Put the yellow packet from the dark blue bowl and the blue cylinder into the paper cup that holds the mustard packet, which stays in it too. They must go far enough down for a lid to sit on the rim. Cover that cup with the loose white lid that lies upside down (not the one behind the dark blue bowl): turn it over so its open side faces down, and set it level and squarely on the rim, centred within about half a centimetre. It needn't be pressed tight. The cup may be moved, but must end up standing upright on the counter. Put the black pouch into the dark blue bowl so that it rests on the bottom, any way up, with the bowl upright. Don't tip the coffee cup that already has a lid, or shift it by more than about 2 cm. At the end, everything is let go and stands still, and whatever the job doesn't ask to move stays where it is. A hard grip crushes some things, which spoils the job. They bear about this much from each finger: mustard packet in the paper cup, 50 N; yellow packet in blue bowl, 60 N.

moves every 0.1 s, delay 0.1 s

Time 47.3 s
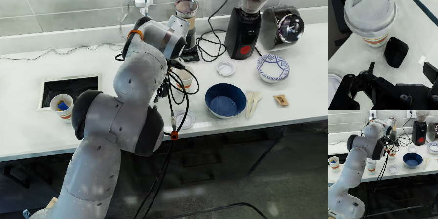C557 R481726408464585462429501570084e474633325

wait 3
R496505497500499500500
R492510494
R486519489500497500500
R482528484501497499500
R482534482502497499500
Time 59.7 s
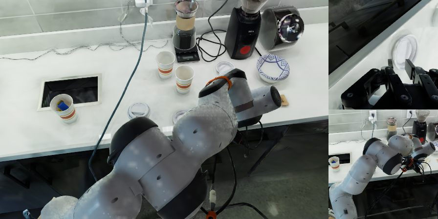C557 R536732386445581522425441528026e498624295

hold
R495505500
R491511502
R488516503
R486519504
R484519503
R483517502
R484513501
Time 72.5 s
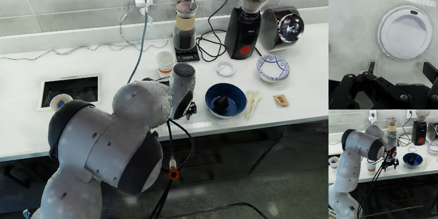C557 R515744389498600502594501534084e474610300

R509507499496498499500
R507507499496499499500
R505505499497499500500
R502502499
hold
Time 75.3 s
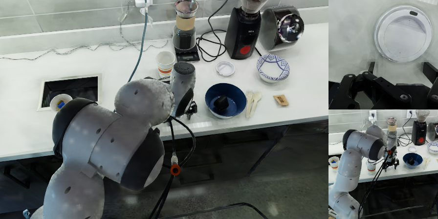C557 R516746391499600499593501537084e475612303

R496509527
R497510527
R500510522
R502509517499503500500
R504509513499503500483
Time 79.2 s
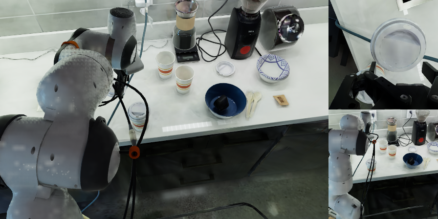C557 R456707404489599494511507599081e454602293

R414503486503465505490
R414505488503465506490
R417507490502466506490
R418510493502466506490
R434514496502472506490
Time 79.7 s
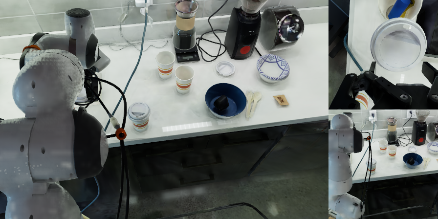C557 R426708401488599491472505596081e449602294

R448516501502477505490
R471518504503485504490
R486518506503490503490
R495514506503494502490
R498509505503496502490
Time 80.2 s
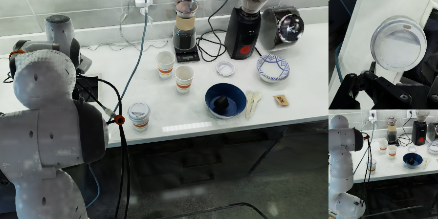C557 R407715399486598487448504586081e448604300

R498503504504496501490
R498500504504497501490
R499498503504497501490
R499498503503497501490
R499498502503497501490
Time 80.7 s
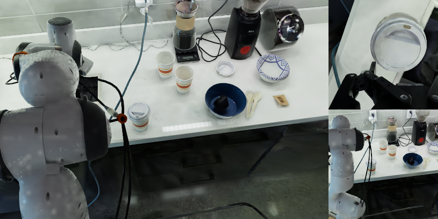C557 R407717400486598486448504585081e449605302

R499498502503497501490
R499498502503498501490
hold
R500499498
R501499496
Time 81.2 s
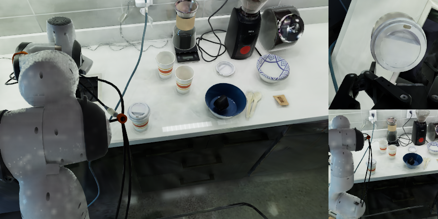C557 R406716402485598489446501584081e449605302

R501500496
R501500496
R501500496
R501499497
R500498498
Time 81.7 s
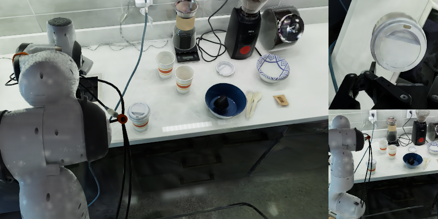C557 R406717401485598489445501584081e449605302

R500498499
hold
hold
hold
hold
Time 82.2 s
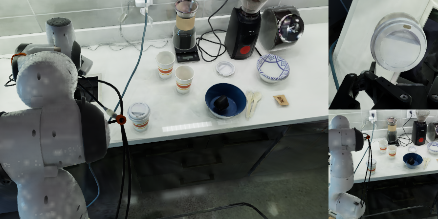C557 R407716401486598489445501584081e449605301

R497503498
R495505496
R493507495
R491507495
R491506495
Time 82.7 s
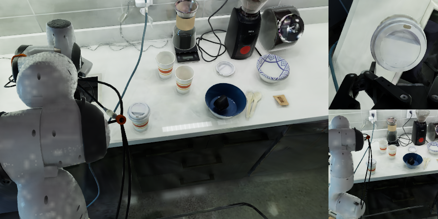C557 R406717400485598489446501584081e449605301

R490505495
R491503496
R491502496501501498490
R493501497501501497490
R493502497502501496490
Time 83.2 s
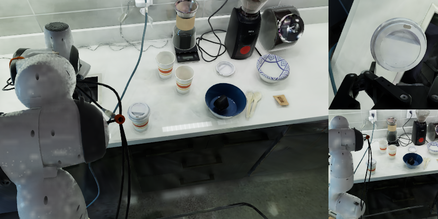C557 R404719398485598489445500583081e448604301

R495502497501501496490
R497503497501501496490
R498503498500501497490
R499504499500501497490
R499504499500500497514
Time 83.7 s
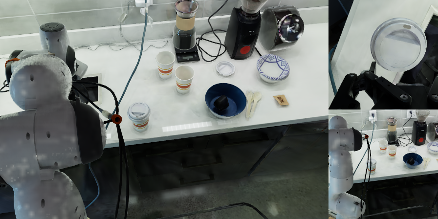C557 R403718398486599491445500584081e447604299

R499504499
R499504499
R500502501
R502500503
R503500503
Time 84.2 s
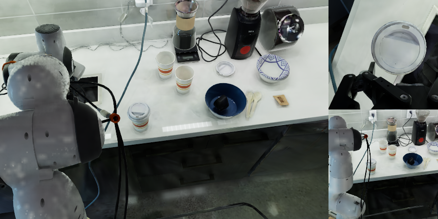C557 R402719397489599491445502584084e447604299

R502500503
R501500503
R500500502
R499499502
R502499504
R504499506
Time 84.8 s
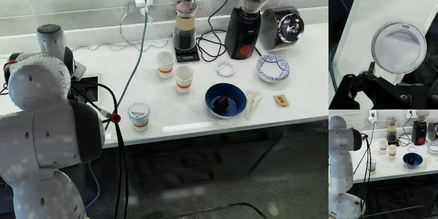C557 R403719397489599491446502584084e447604300

R507498508
R508498509
R506498508
R503498506
R501497504
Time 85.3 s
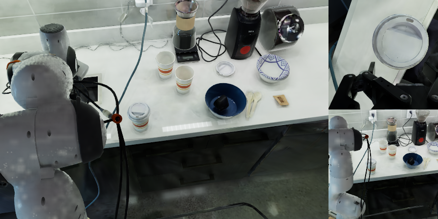C557 R405720398489599491446502584084e447604300

R500497504
R500497503
R501498501
hold
hold
